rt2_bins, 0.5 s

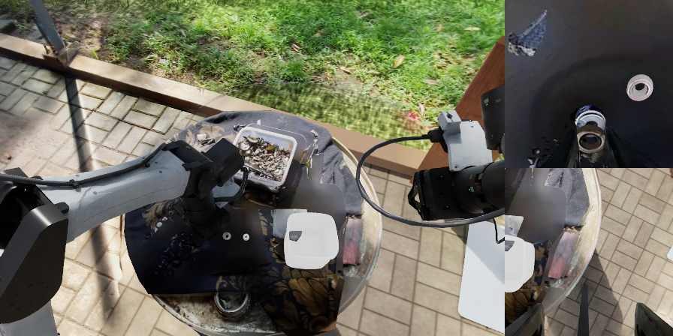R 280 -282 258, 41 5 -91, 16 -99 2, 59. L 294 96 34, 0 0 -100, -60 -80 0, 19. Camera 19 -24 696, 55 4 -83, 8 -100 0

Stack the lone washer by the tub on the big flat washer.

0 128 128 128 128 128 128 99 128 128 128 128 128 128 225
